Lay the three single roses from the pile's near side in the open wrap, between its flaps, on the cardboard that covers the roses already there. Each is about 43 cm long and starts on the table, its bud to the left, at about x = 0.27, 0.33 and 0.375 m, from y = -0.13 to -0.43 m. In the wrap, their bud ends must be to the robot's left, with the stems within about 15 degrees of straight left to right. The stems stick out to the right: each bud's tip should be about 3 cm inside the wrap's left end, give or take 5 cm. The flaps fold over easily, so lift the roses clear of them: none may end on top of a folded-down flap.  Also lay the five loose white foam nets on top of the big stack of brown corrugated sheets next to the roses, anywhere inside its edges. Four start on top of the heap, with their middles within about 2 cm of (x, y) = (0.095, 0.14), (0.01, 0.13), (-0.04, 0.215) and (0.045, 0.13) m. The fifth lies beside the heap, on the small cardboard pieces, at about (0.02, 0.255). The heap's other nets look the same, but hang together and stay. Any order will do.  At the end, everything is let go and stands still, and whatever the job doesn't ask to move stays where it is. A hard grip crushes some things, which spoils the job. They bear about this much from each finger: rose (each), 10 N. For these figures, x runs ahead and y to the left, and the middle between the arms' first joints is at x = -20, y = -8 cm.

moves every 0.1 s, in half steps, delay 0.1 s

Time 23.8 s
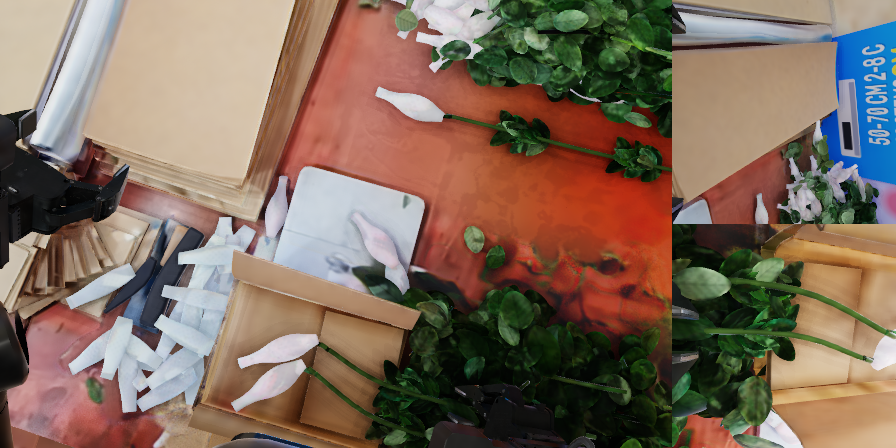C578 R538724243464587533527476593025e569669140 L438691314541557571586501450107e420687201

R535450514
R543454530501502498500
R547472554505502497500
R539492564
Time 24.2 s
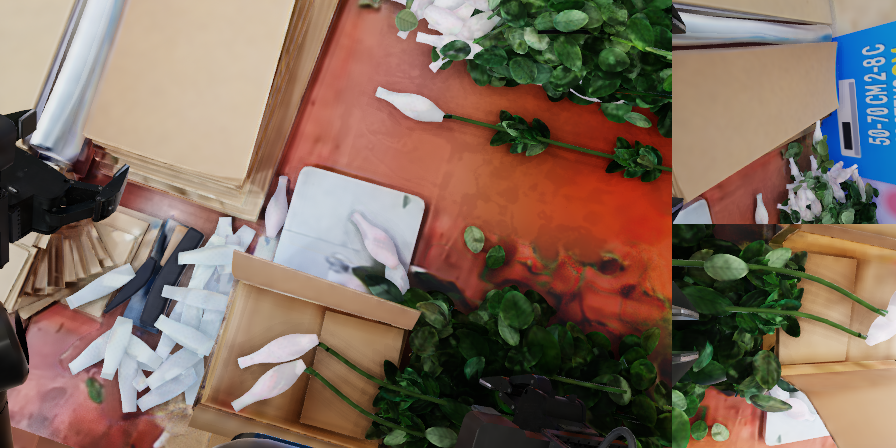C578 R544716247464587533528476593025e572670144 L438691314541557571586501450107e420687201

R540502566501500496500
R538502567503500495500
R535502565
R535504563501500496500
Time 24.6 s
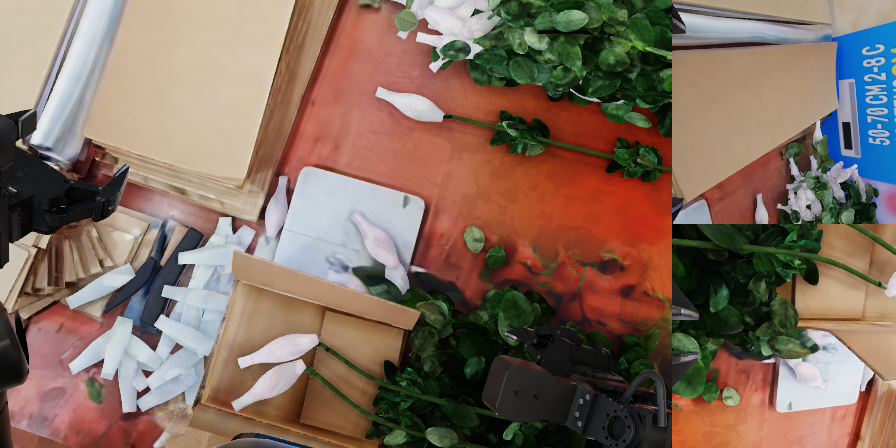C578 R551716258466587534528474593025e576676154 L438691314541557571586501450107e420687201

R535504565
R533504566503500497500
R535506565
R535510563503500495500
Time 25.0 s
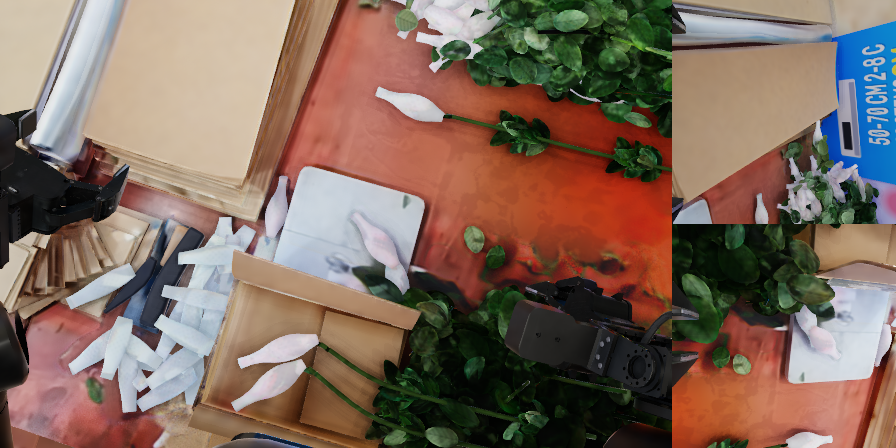C578 R558717273467588535527473592025e580680168 L438691314541557571586501450107e420687201

R533512566
R531512564
R531512564501500498500
R531516564
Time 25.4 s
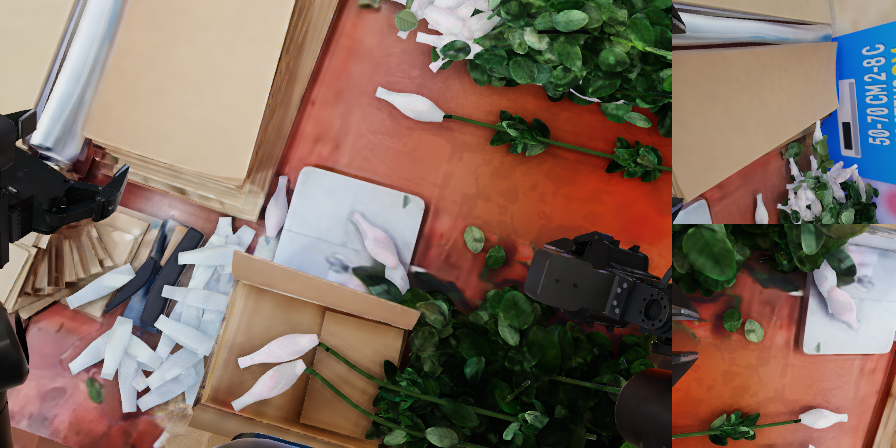C578 R565721286470588536527471592025e582681180 L438691314541557571586501450107e420687201

R530518562503500497500
R530518562
R528522561501500498500
R528524563
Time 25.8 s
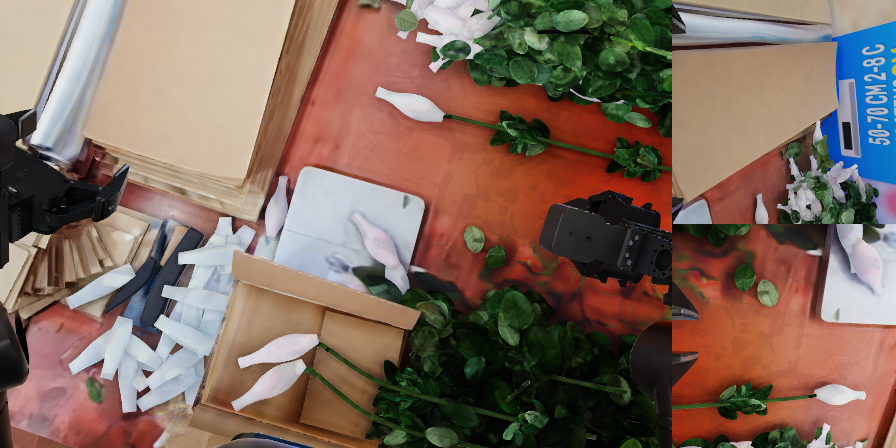C578 R570724297471588538526470592025e584681190 L438691314541557571586501450107e420687201

R528524561501500498500
R528522561
R515512535
R514510531501500498500
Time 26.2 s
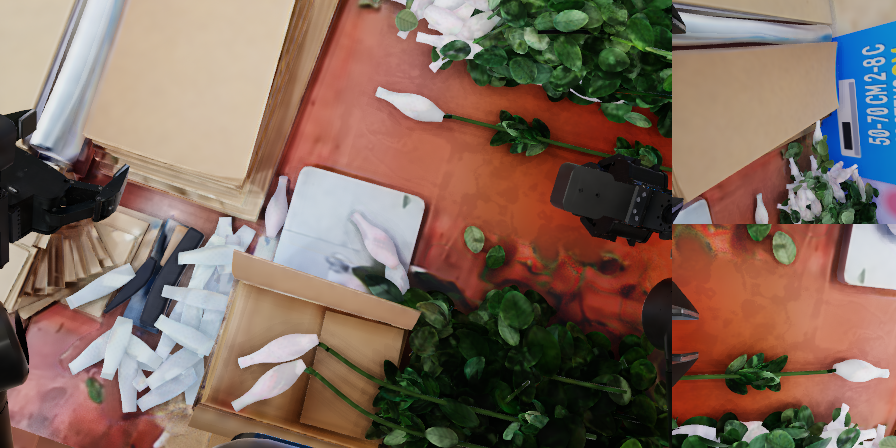C578 R577730310473588538526468591025e584679203 L438691314541557571586501450107e420687201

R517516535
R518514537
R510506522
R507506519501500498500
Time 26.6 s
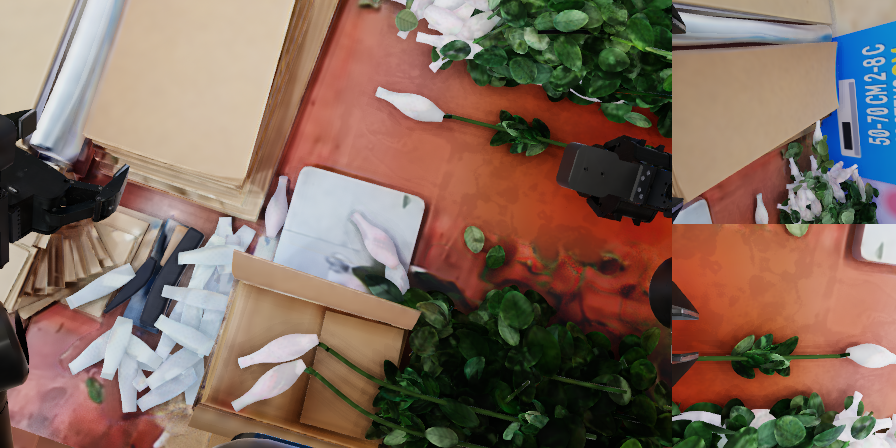C578 R580733316474588539525467591025e584677209 L438691314541557571586501450107e420687201

R509508518
R506508517
R506504515
R505504513
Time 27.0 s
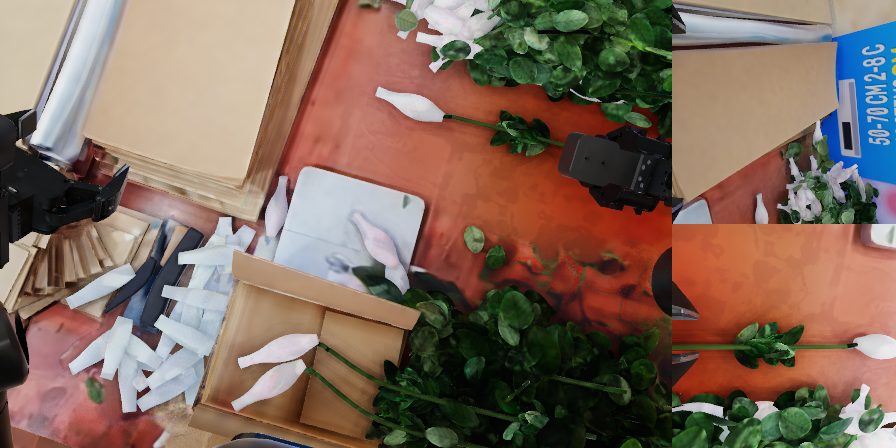C578 R581734320475588539525467591025e584676213 L438691314541557571586501450107e420687201

R505504511
R504504509
R502502510
R504502509
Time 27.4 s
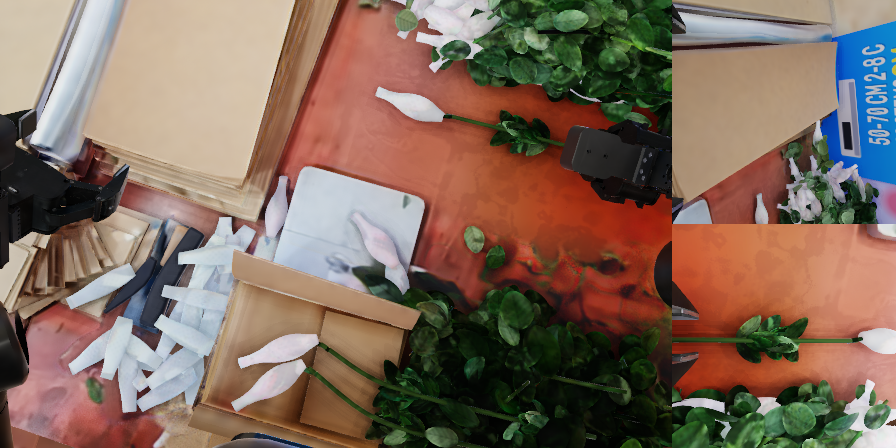C578 R582735322475588539525467591025e584675215 L438691314541557571586501450107e420687201

R502502508
hold
hold
hold
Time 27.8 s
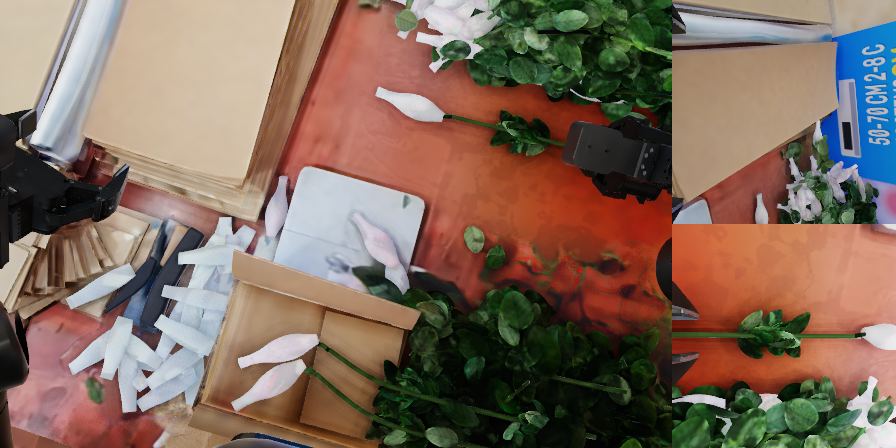C578 R583736323475588539525467591025e584674217 L438691314541557571586501450107e420687201

hold
R498518507
R495536514
R491540515
R494534516
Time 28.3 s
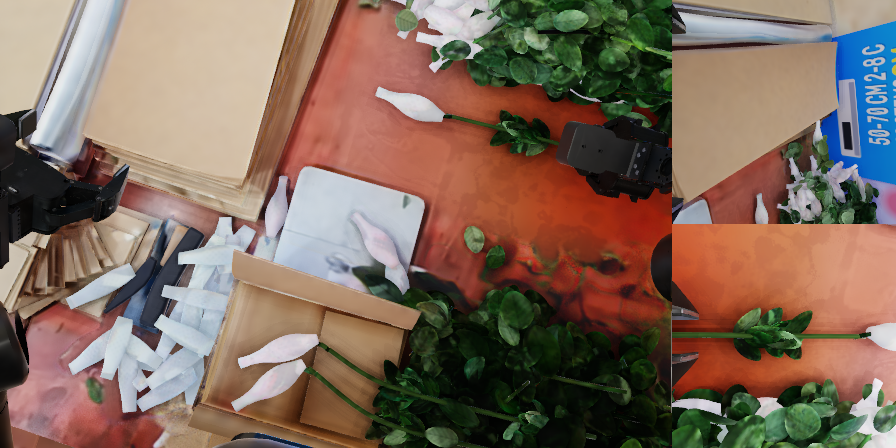C578 R582740325475588540525466591025e582673220 L438691314541557571586501450107e420687201

R493530514
R493528514
R496516507500500498483
R499504502500500498483
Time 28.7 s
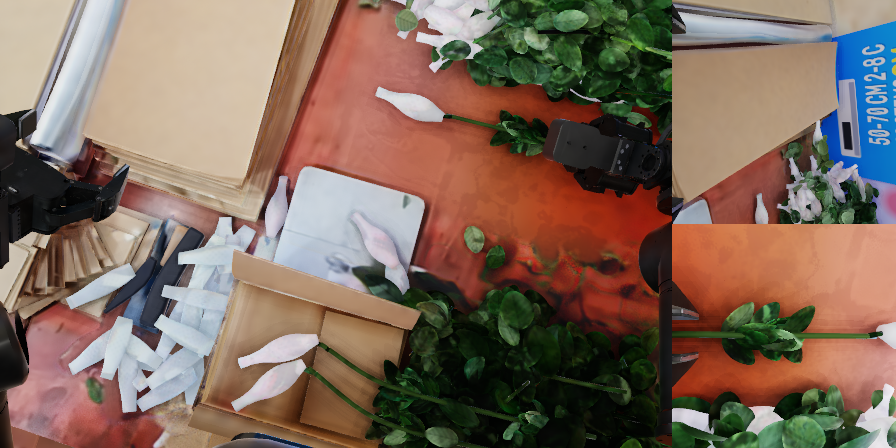C578 R581746327475588540525466591021e580672225 L438691314541557571586501450107e420687201

R500500500500500500490
hold
hold
hold
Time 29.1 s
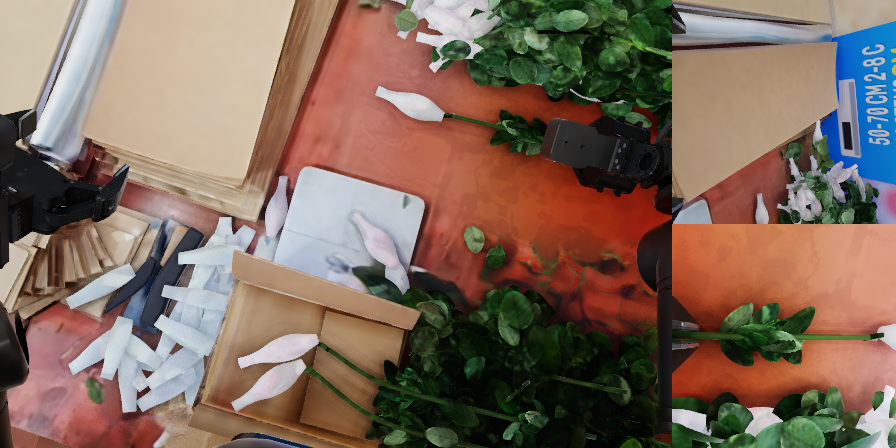C578 R580747328475588539525466591007e580672225 L438691314541557571586501450107e420687201

hold
R502486500
R501470498
R503448497
R502434493
R501442496
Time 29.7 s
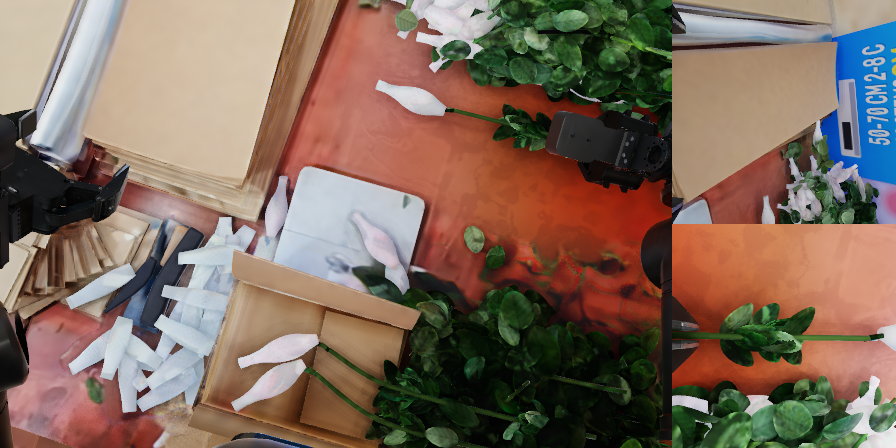C578 R580739327475589539525467591007e581673223 L438691314541557571586501450107e420687201

R501458498
R503482495
R503494497
R503502497
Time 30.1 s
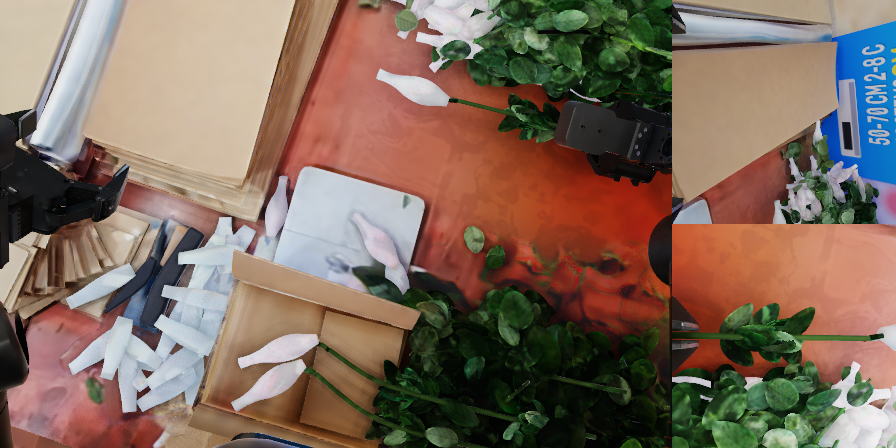C578 R580731327475588540525466591007e582673220 L438691314541557571586501450107e420687201

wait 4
R495486481
R489470464501500504500
R480454439504502507500
R475442420502502510500
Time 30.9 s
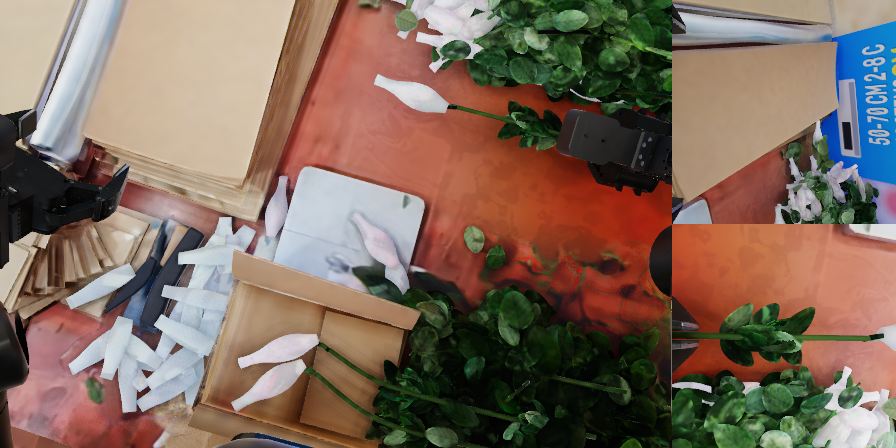C578 R578727322473588540526466591007e583675214 L438691314541557571586501450107e420687201

R469436411503502512500
R471434410505502511500
R471436410502502510500
R473436410502502510500
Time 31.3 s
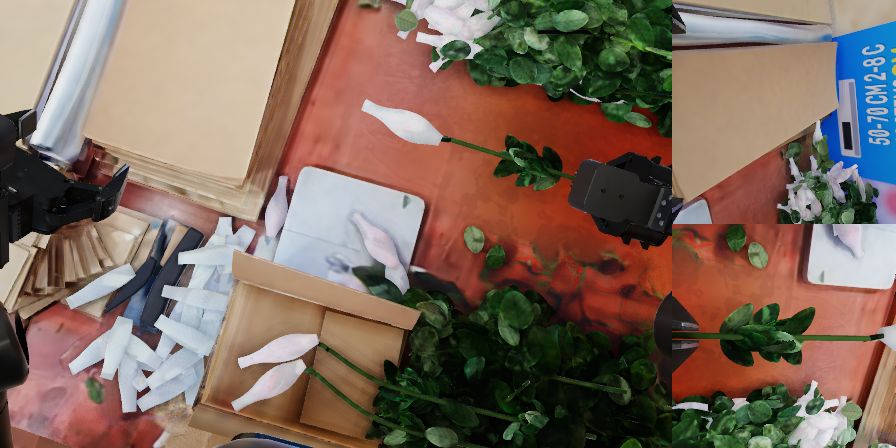C578 R573713304467584542530467589007e584680196 L438691314541557571586501450107e420687201

R474446422502502510500
R478460431502502508500
R480468437501500506500
R480474437501500506500e503492437
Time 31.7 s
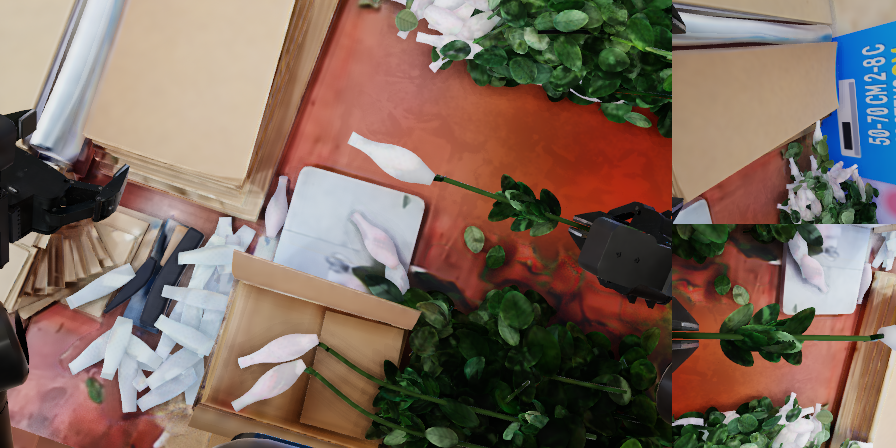C578 R568702289462581544533467588007e583681182 L438691314541557571586501450107e420687201

R479480435e504488433
R480484431
R478490429
R478494429
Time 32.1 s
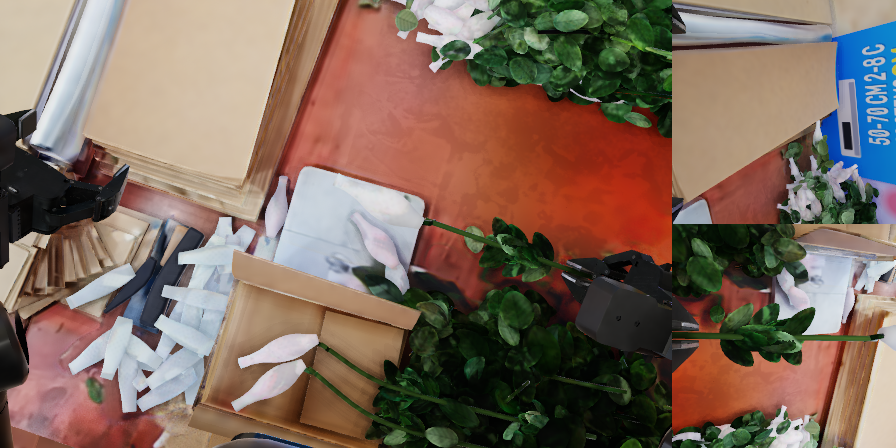C578 R563697276461580545534467588007e582679170 L438691314541557571586501450107e420687201

R478498429
R478502431
R478504429e475470420
R476504430e471464419
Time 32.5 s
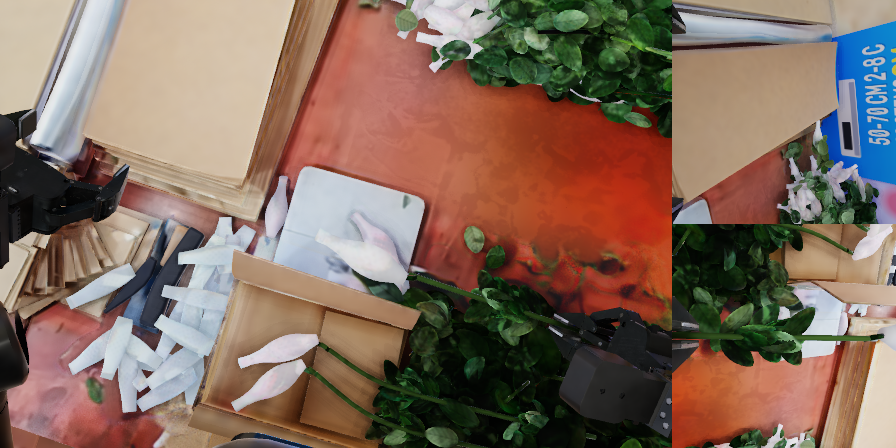C578 R559697262461580545534467588007e577675155 L438691314541557571586501450107e420687201

R469514434
R464524441
R458538463497502495500
R454550483496502491500
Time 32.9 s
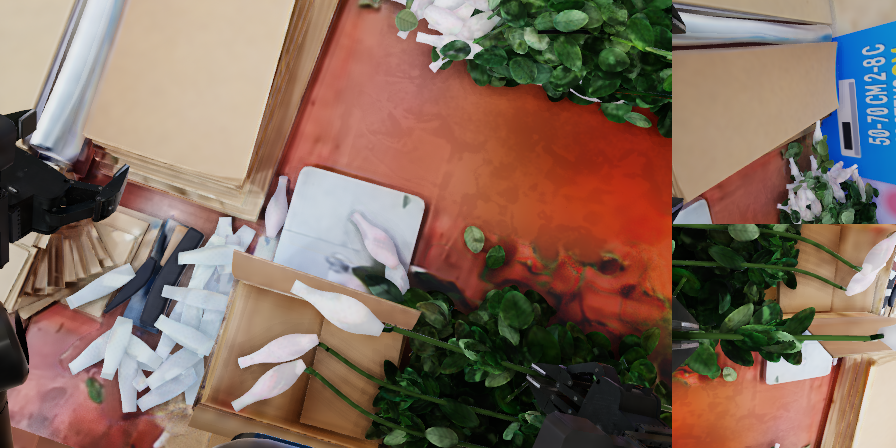C578 R553700251463581545534466588007e571669142 L438691314541557571586501450107e420687201

R444554500497498495500
R448556507495498495500
R450554513497498495500
R450552515499498494500e466528519
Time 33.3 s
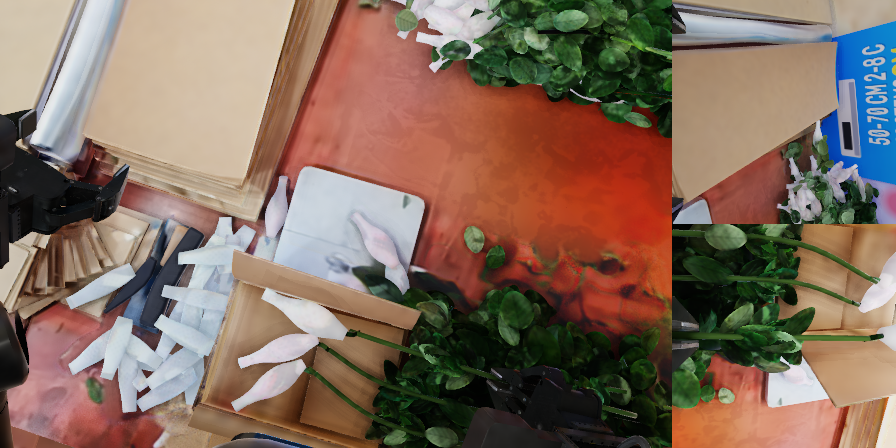C578 R545711251468585543532467589007e568671142 L438691314541557571586501450107e420687201

R459550510499500494500e467522515
R468544510499500496500
R483540504499500496500
R492536502499500496500
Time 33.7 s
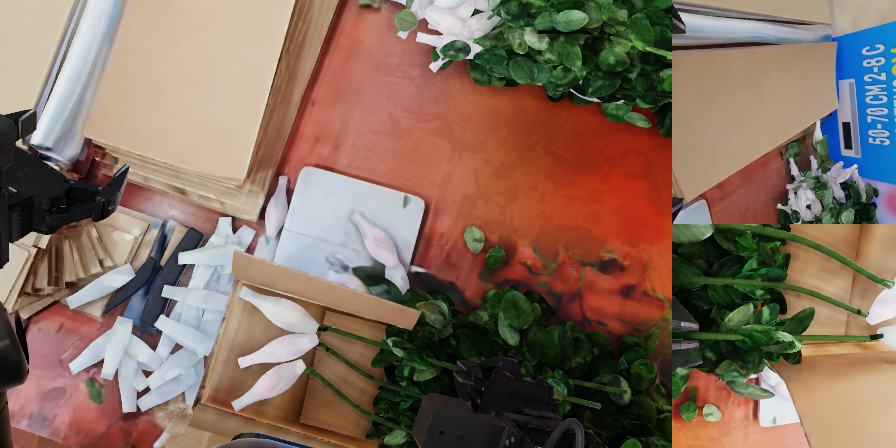C578 R538721253472586542530466589007e563674144 L438691314541557571586501450107e420687201

R496520501500498498518
R496506501500498500518
R499500502500500500512
hold
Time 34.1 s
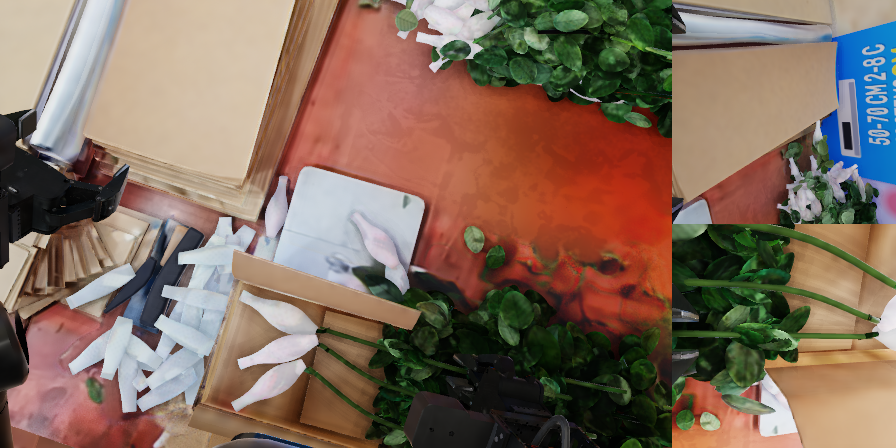C578 R538725253473587541529466590023e562675145 L438691314541557571586501450107e420687201

hold
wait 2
R508480498
R516460496
R538434496
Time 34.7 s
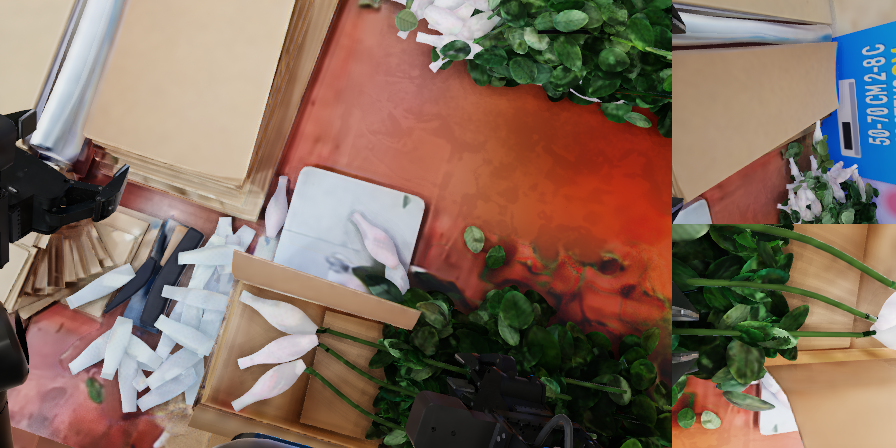C578 R538722253473587541529467590024e563675145 L438691314541557571586501450107e420687201

R556418494
R574418500
R582424504
R572440506
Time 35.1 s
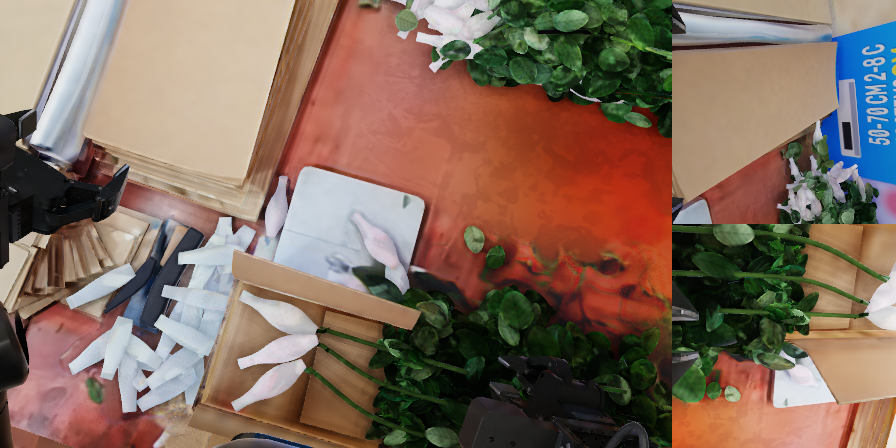C578 R549707252472587540529468590024e569672145 L438691314541557571586501450107e420687201

R555454507
R528476503
R511490503
hold
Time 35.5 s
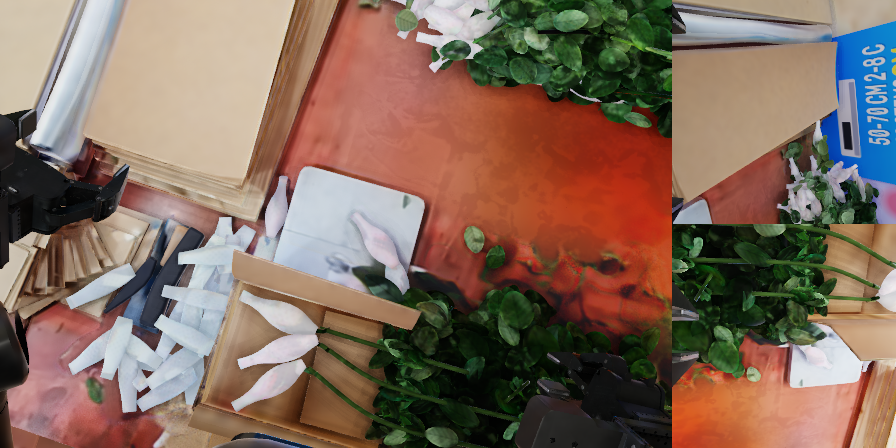C578 R558700252473587541530467590024e574671146 L438691314541557571586501450107e420687201

hold
hold
L496508493495502505460
L494518485493504512460
L493530473487508520460
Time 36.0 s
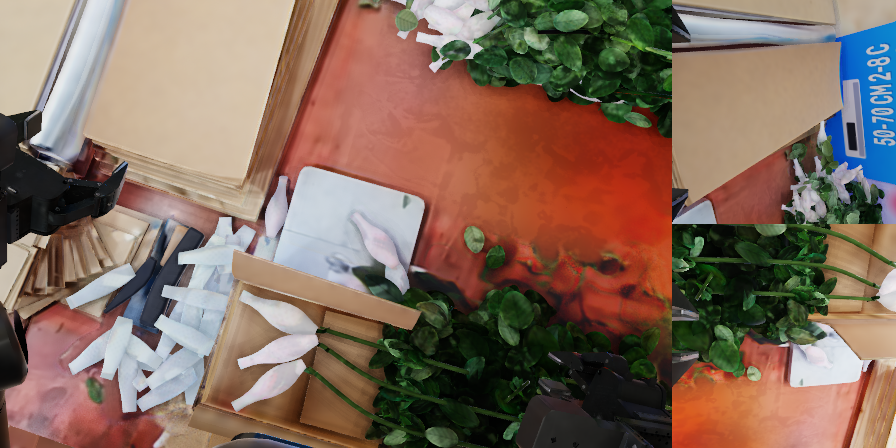C578 R558700252473587541529467590024e574671146 L437692313540559570586502449090e417686201

L489542464482510525460
L490544459480512528460
L489546457480510528472
L490544459481512530487
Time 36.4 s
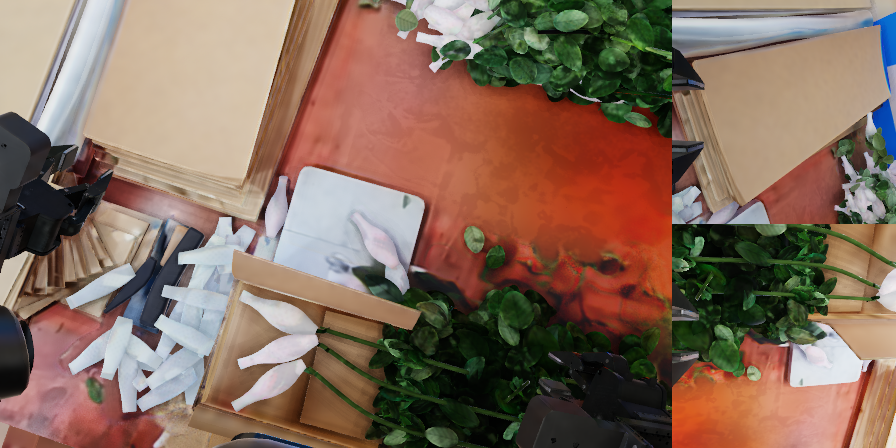C578 R558700252473587541529467590024e574671146 L434700306531574560582511443034e405681202

L490544459479512530500
L490544459478512528500
L490544459480512528500
L489546457480512528500
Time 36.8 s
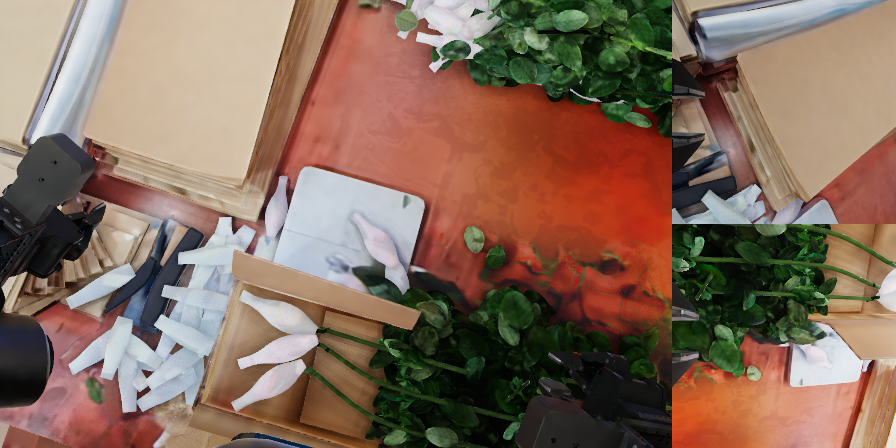C578 R558700252473587541529466590024e574671146 L430708298518587547574520436027e393675208

L496554452476512529500
L494556452475512531500e515514519
L492558453475512531500e509510520
L491556455477512531500
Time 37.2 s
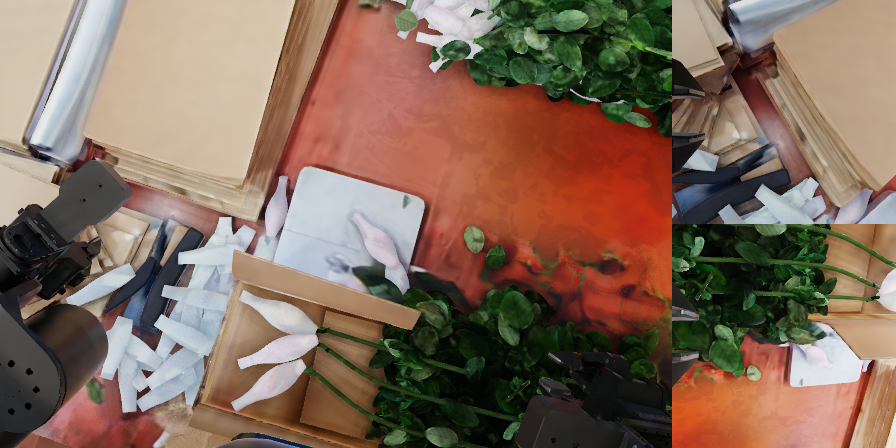C578 R558700252473587541529466590024e574671146 L427717290502594533565524428026e395677209

L488548460479512530500
L494530477486506516500e601544419
L488530470486498512500e577526439
L480526476488502519500
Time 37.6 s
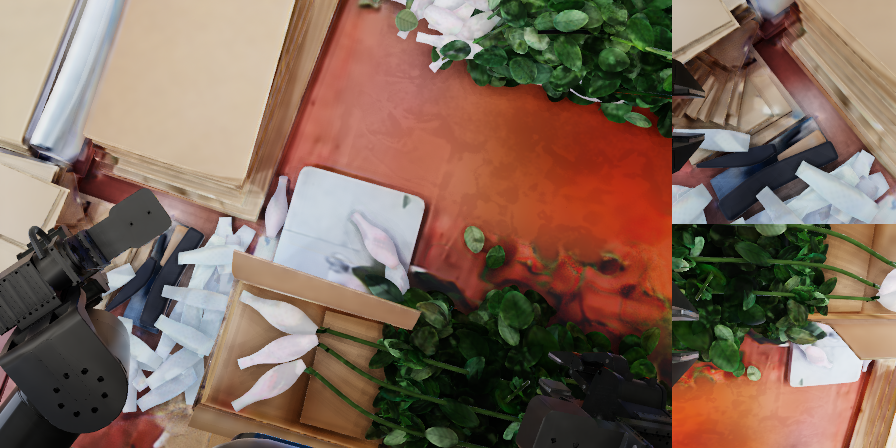C578 R558700252473587541529466590024e574671146 L426725283487597522555525420026e406682202

L487530474486506516500
L494518485492502508500
L495512487494502508500
L494514485494502510500
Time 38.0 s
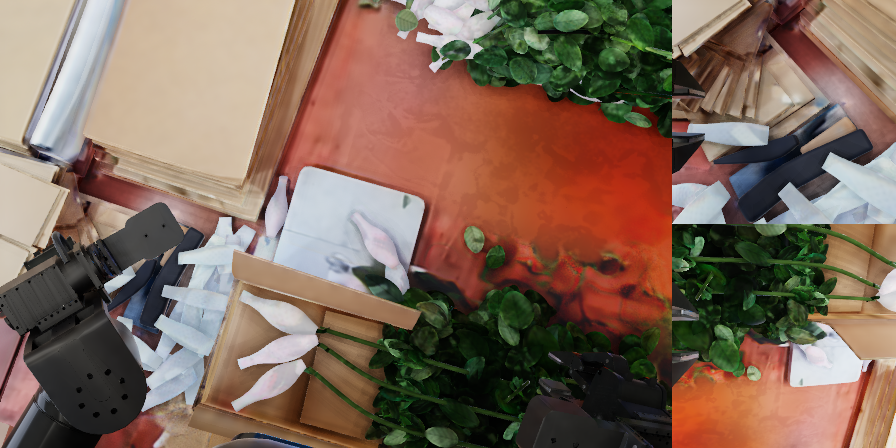C578 R558700252473587541529466590024e574671146 L424729280478596516550525417026e413684198

L494516485494502508500
L497514488493502506500
L498510490495502505500
L496510491495502505500
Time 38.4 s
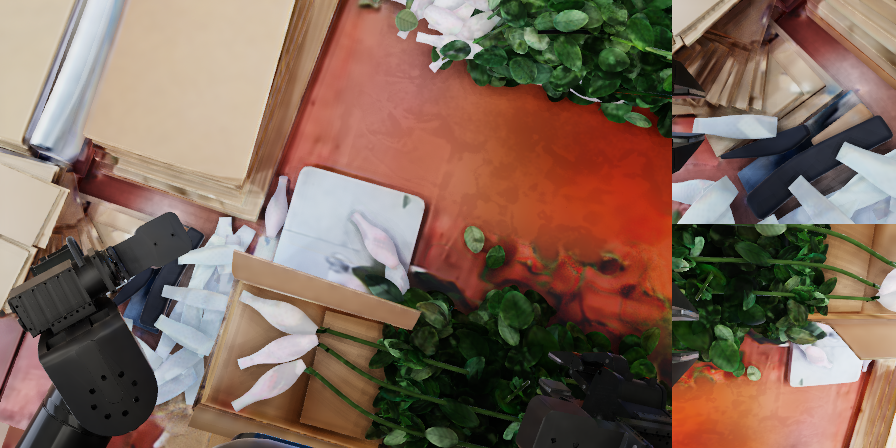C578 R558700252473587541529466590024e574671146 L423732277473596512548524416026e415684196

L496510491496502507500
L498510490495502505500
L500508492
L499504494
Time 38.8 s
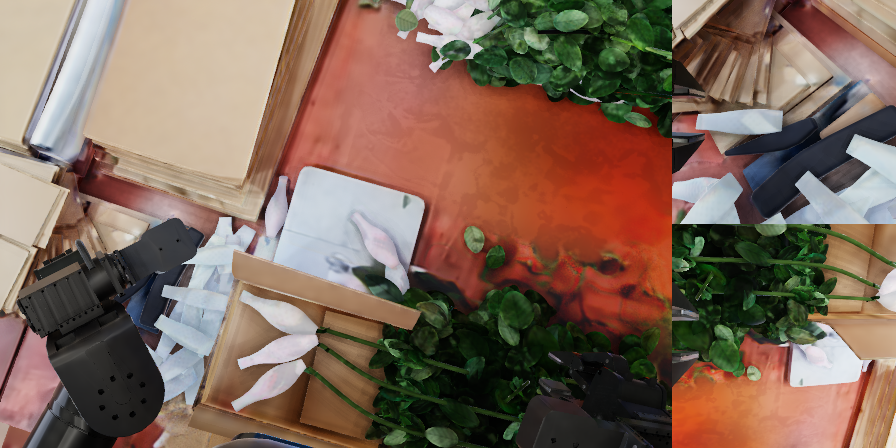C578 R558700252473587541529466590024e574671146 L422733276470595511546524414026e416684196

hold
hold
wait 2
L496518499499500502500
L491534498
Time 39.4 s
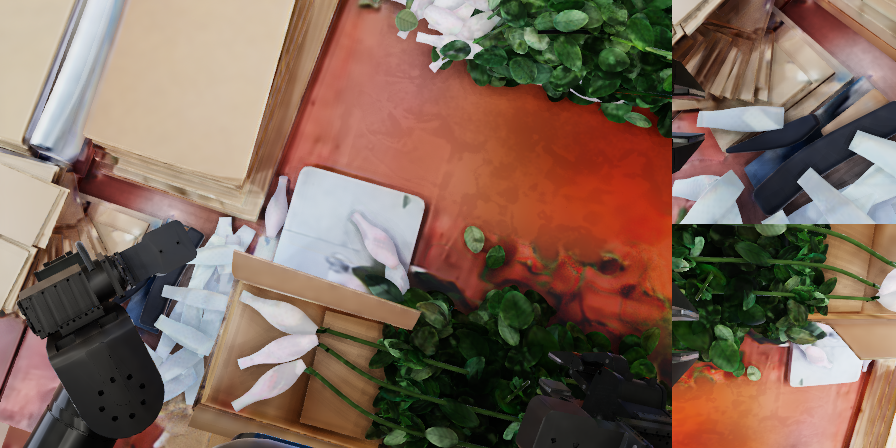C578 R558700252473587541529466590024e574671146 L422734276469595510545524414026e416684195

L491540498
L491538498
L489532499
L489528499e478498512
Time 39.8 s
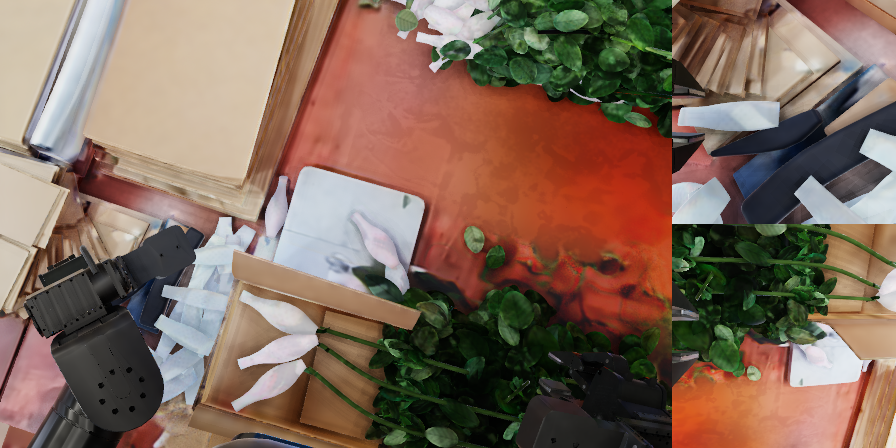C578 R558700252473587541529466590024e574671146 L420742276469595510545524414026e416684195

L492520500e475496515
L497510503
L501506504
L500506500
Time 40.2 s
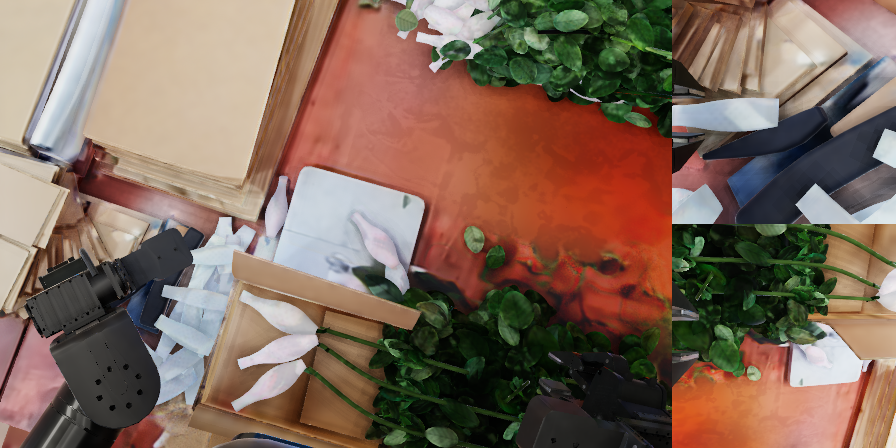C578 R558700252473587541529466590024e574671146 L419745275469594510545524414026e413684197

L500506498498500500487
L500506498498500500488e489498507
L501506496498500499491e489498505
L500508494
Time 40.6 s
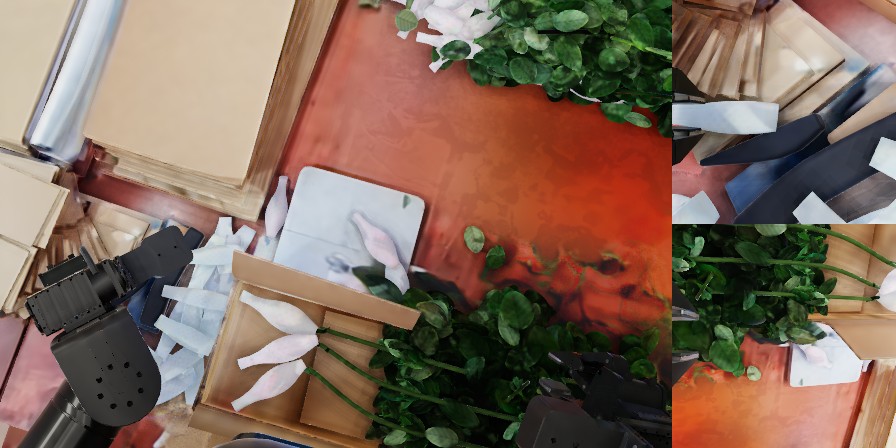C578 R558700252473587541529466590024e574671146 L418745277468594511545525414016e413684198

L500508492
L500508492
L500508492
L496496491
L491484490
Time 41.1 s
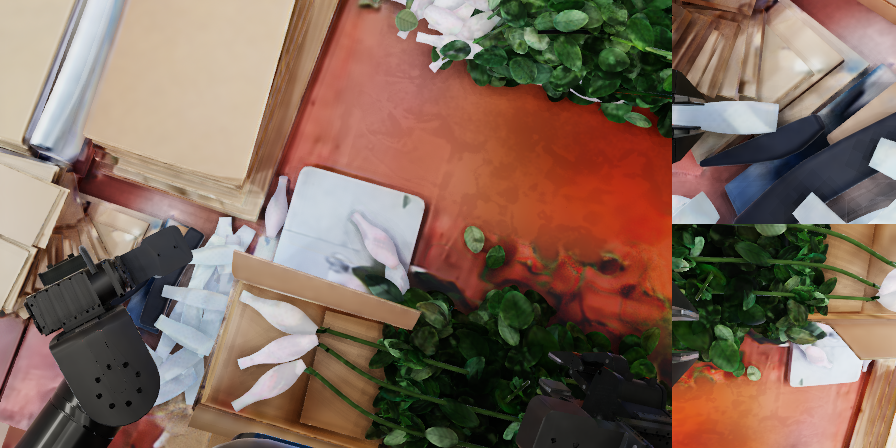C578 R558700252473587541529466590024e574671146 L418745276469594510545524414015e412683198

L489462499
L492444508
L494452510
L498464509
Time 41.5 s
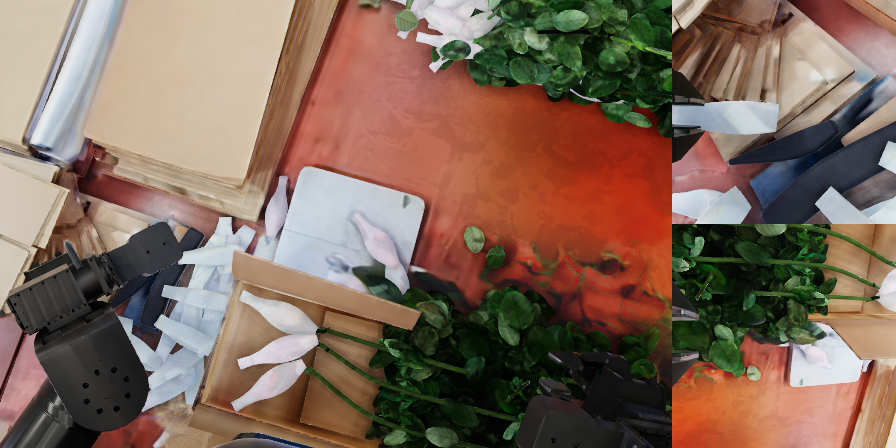C578 R558700252473587541529466590024e574671146 L417737276469595509545523414014e409682198

L499480504e516504490
L500494500
hold
hold
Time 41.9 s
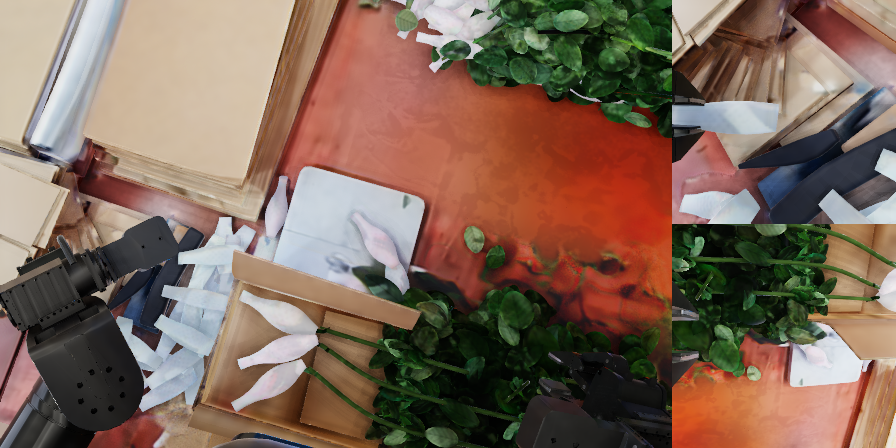C578 R558700252473587541529466590024e574671146 L417734276469595509545523414014e410683197

hold
L503494512500508498500
L505490521497514497500
L508480539494524493500
L515476550493530489500
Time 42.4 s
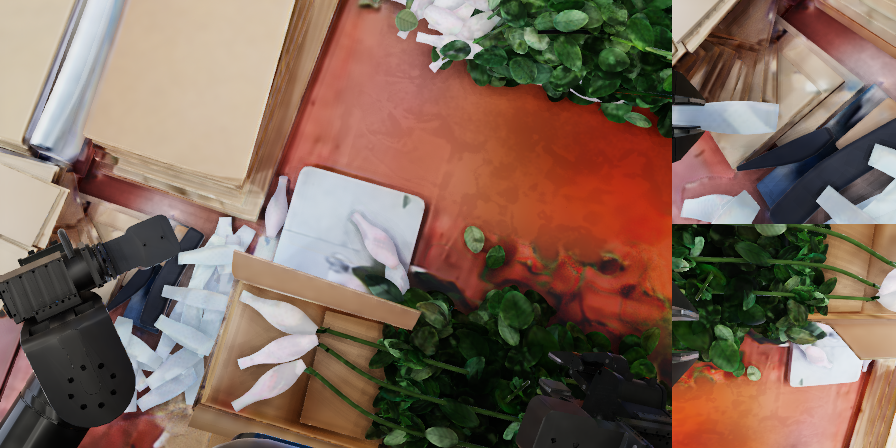C578 R558700252473587541529466590024e574671146 L418733279472596509539520410014e408682200

L512470557495532489500
L512472557493532489500
L510470557494532491500e448480565
L512472557494534491500e451478568
